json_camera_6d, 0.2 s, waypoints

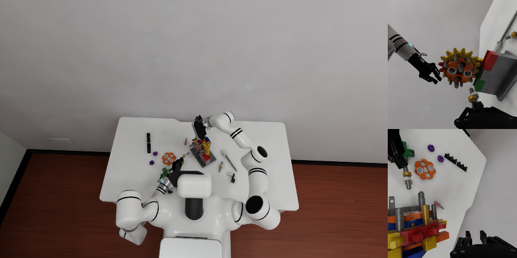R 18 -30 1325, -37 4 93, -38 -92 -11, 23. L -72 179 1333, 49 -74 47, 21 62 76, 7. Camera 1373, -2 -50 -87
{"right": {"position": [0.018, -0.030, 1.325], "rotation": [-0.847, 0.392, -0.359, -0.378, -0.919, -0.113], "gripper": 0.023}, "left": {"position": [-0.072, 0.179, 1.333], "rotation": [0.846, 0.276, -0.457, 0.207, 0.619, 0.758], "gripper": 0.007}}

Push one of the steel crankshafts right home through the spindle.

{"right": {"position": [0.018, -0.030, 1.325], "rotation": [-0.848, 0.396, -0.354, -0.382, -0.918, -0.111], "gripper": 0.023}, "left": {"position": [-0.050, 0.165, 1.329], "rotation": [0.827, 0.426, -0.366, 0.082, 0.554, 0.829], "gripper": 0.000}}
